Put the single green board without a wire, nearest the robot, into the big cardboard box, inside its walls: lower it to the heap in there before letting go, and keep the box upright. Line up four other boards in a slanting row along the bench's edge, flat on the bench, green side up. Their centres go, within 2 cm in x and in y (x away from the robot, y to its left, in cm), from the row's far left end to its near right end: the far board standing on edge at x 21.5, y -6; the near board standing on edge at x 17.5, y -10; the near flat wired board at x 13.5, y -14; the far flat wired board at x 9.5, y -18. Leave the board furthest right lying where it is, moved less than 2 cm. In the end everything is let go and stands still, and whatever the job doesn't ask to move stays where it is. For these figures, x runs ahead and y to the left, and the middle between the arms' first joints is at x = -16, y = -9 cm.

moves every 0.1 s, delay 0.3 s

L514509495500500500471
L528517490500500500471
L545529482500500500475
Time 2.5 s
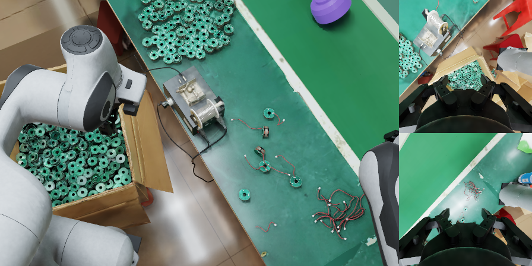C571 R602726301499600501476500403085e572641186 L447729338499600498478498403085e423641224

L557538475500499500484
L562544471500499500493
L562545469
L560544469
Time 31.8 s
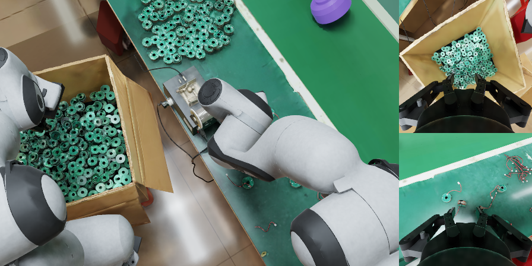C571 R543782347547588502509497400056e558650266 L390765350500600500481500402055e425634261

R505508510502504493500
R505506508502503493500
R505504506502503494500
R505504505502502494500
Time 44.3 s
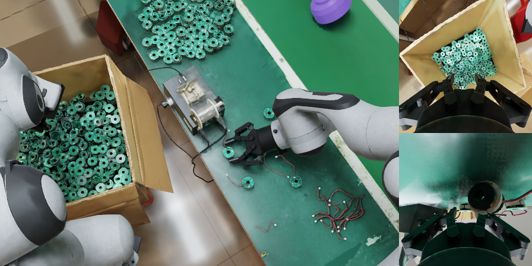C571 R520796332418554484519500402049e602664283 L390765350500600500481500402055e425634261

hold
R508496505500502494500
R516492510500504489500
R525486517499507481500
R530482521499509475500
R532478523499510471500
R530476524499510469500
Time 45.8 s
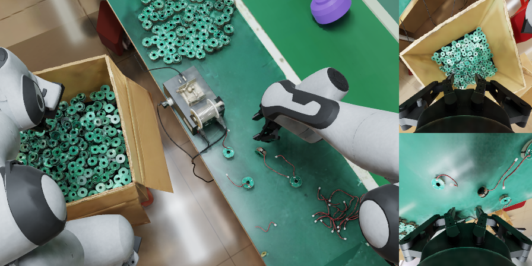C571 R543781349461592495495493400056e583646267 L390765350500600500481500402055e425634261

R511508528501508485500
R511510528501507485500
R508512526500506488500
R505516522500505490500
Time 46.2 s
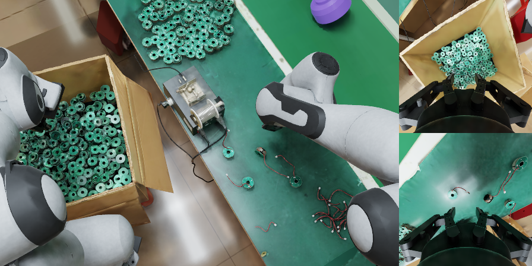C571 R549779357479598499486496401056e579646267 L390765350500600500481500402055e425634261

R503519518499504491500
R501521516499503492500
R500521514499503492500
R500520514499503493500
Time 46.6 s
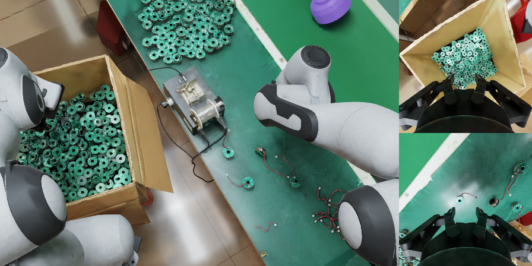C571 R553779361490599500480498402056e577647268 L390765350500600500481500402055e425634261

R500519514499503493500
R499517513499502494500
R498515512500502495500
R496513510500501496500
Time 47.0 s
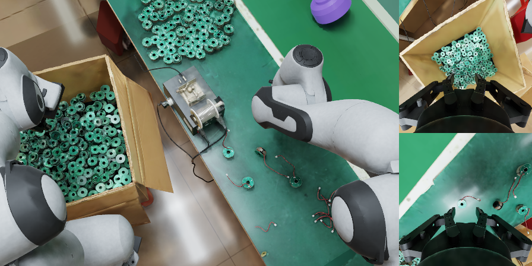C571 R554782363496600500478499402056e575649270 L390765350500600500481500402055e425634261

R496512509500501497500
R495511509
R496511509
R496511507
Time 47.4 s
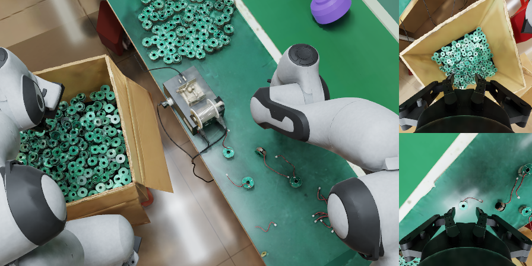C571 R555783363498600500477500403056e574650272 L390765350500600500481500402055e425634261

R497508505
R498505503
R500501502
R501498501
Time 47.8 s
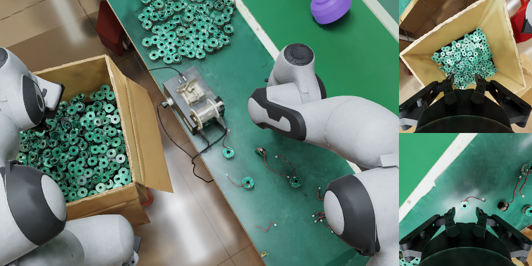C571 R554786365500600500476500403056e573651273 L390765350500600500481500402055e425634261

R501497500
R500497499
R500498498
R500498497
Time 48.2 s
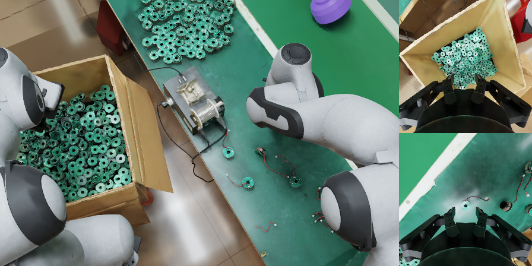C571 R554786366500600500476500403056e573653275 L390765350500600500481500402055e425634261

R500498497
R500498497
R500498497
R500498497
R500509498
R500521500
R500526500
R499530502
R499528505
R499524507
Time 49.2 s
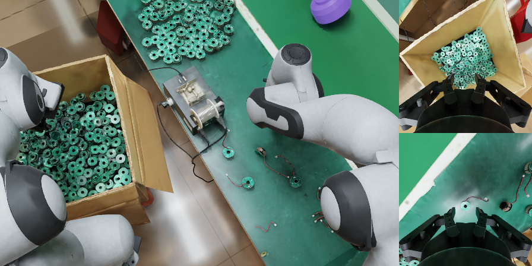C571 R554788365500600499476499403056e573653275 L390765350500600500481500402055e425634261

R499519507
R499515507
R499512507
R499511507
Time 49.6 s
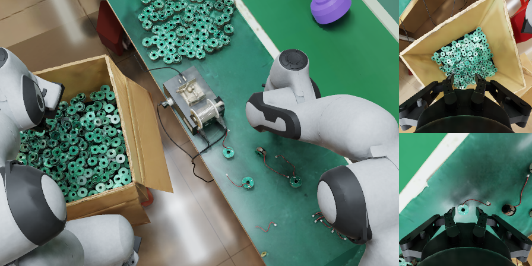C571 R554794364500600498476498403056e572655278 L390765350500600500481500402055e425634261

R499509507503500500485
R499509507503500500485
R499509507503500500489
R499509506
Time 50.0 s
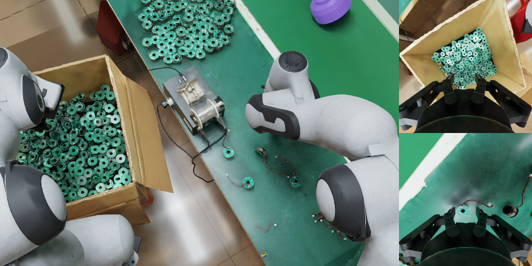C571 R554795364501600498477498403052e572656278 L390765350500600500481500402055e425634261

R500508504
R500506503
R500503502
R500500502
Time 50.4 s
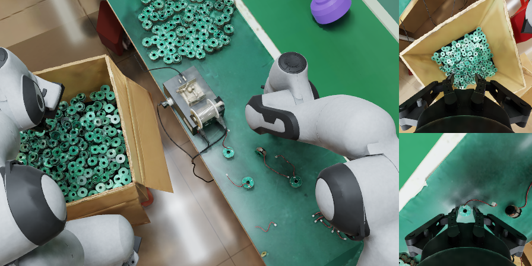C571 R554796365500600500477500403040e572657279 L390765350500600500481500402055e425634261

R500498502
R500497502
R500498501
R500498501499500500460
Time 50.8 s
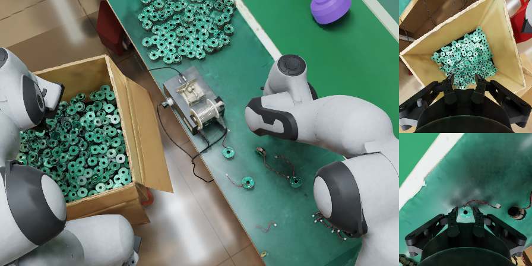C571 R554797365500600500477500403040e572658280 L390765350500600500481500402055e425634261

R500499500499500500460
R500499499499500500463
R500499499499500500467
R500499499499500500467
R500499499499500500467
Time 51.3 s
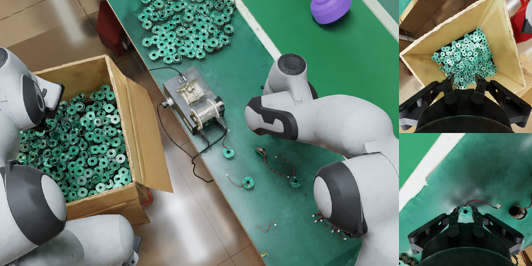C571 R554797366500600501477501403032e572658280 L390765350500600500481500402055e425634261

R500499498
R500500498
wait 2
R498493493
R495487487
R490475473
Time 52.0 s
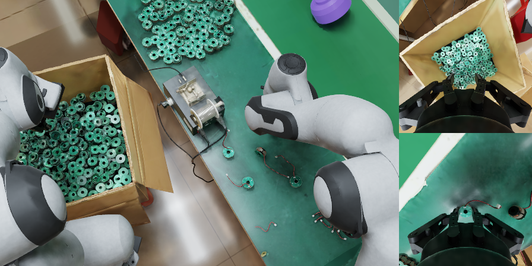C571 R554797365501600500477500403032e572657280 L390765350500600500481500402055e425634261

R486464459
R488467462
R493474469
R498484479
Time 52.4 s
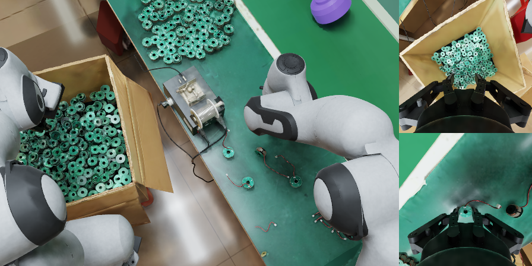C571 R552794363501600500477500403032e571655277 L390765350500600500481500402055e425634261

R502492485
R502497488
R501498492
R500497496
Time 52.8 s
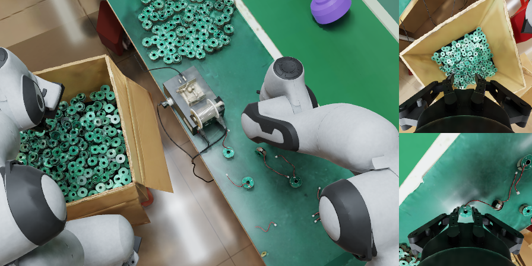C571 R550788357501600500477500403032e571650271 L390765350500600500481500402055e425634261

R500497500
R499498502
R498499503
R498501503
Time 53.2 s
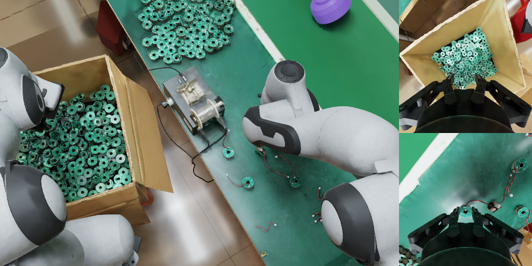C571 R551788354501600499477499403032e572649270 L390765350500600500481500402055e425634261

R498502502
R499502502
R499502501
R500502501
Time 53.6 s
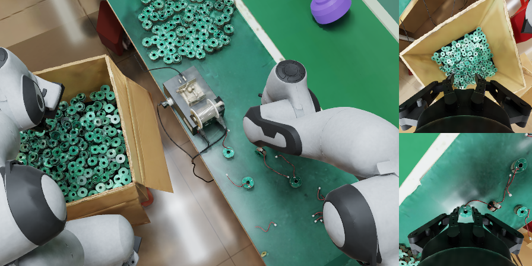C571 R550787355501600500476500403032e572649269 L390765350500600500481500402055e425634261

R500502501
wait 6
R497495488
R495489474
R493482462
R493479452500501500490
R495478447501503500490
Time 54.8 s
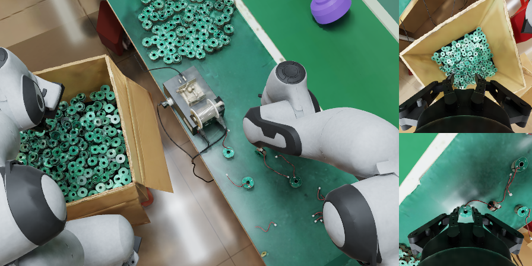C571 R550788353500600500477500403032e572648268 L390765350500600500481500402055e425634261

R496480444501504500490
R496484442501504499490
R494487442501504499490
R493489443501505499490
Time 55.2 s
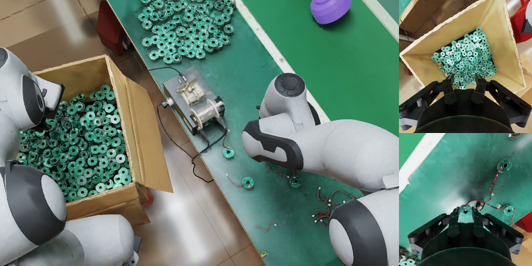C571 R548785341499600499476499403032e572643261 L390765350500600500481500402055e425634261

R492490444502505499490
R492492444502505500490
R492492445502504500490
R492498447501504500490
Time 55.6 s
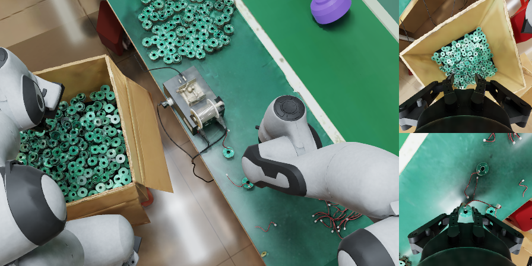C571 R546785326500600498473499404032e573639252 L390765350500600500481500402055e425634261

R493503448501504499490
R493506452502503499490
R495504465502502500490
R496506473
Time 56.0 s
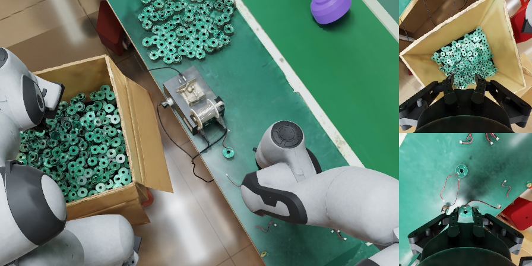C571 R544786311500600498470498405032e572636245 L390765350500600500481500402055e425634261

R498508480
R497509482
R496510484
R496509488
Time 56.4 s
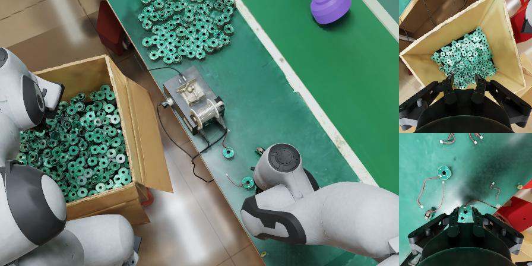C571 R543790302500600499469499405032e572636242 L390765350500600500481500402055e425634261

R495509491
R496509493
R496510494
R496510494
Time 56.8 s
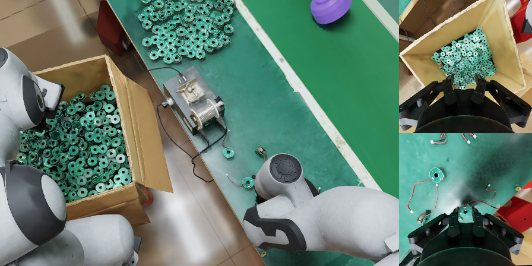C571 R543792298499600500469500405032e571636243 L390765350500600500481500402055e425634261

R496508496
R497508496
R497508496
R498506497
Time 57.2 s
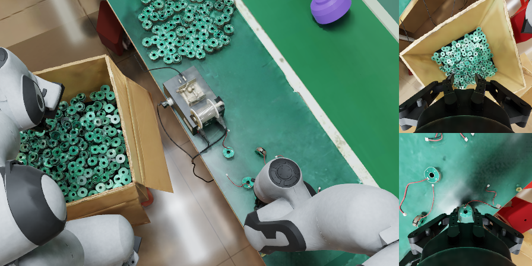C571 R543795297499600500469500405032e571637246 L390765350500600500481500402055e425634261

R498505498
R498503499
R498501500
hold
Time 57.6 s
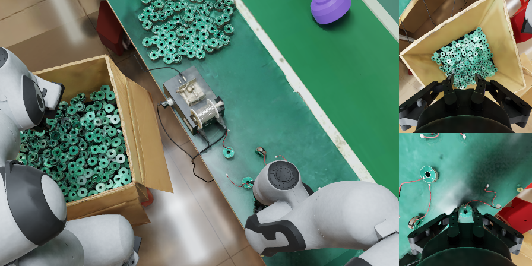C571 R543796296499600500469500405032e570637248 L390765350500600500481500402055e425634261

hold
hold
hold
hold
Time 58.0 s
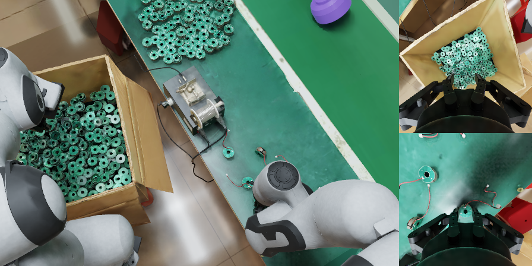C571 R543797296499600500469500405032e570638248 L390765350500600500481500402055e425634261

hold
hold
R500500501500500500517
R500500501500500500517
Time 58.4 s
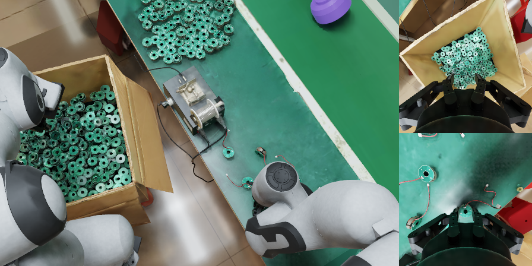C571 R542797295500600500468500405032e570638248 L390765350500600500481500402055e425634261

R500500501500500500517
R500500500499500500511
hold
hold
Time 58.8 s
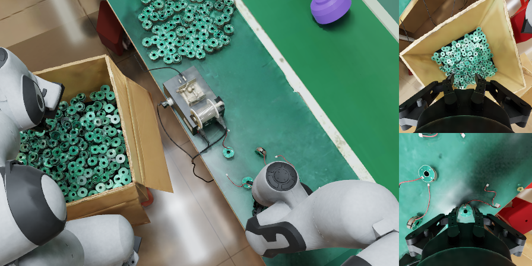C571 R542797296500600501468500405047e570638248 L390765350500600500481500402055e425634261

hold
hold
R500492500
R499483501
R501470513500503499500
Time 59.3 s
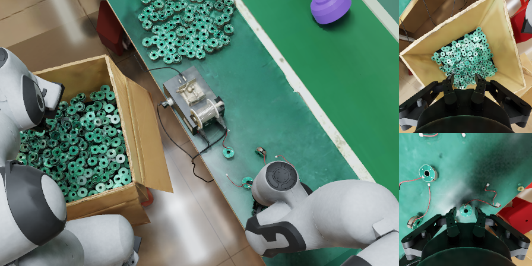C571 R542797296500600500468500405050e570638248 L390765350500600500481500402055e425634261

R503457524500506499500
R507455535501510499494
R509458540501512499494
R510466539501513499500
